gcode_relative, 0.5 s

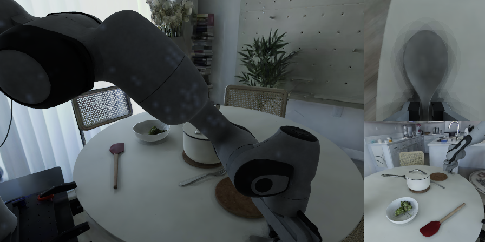R 591 -406 14, -1 0 -100, 34 94 0, 12. Camera 189 -600 484, 51 77 -38, 83 -56 -1

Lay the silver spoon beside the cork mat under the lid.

G91 G1 X-0.1 Y-0.2 Z0.7 A0.0 B0.0 C0.0 S0.0
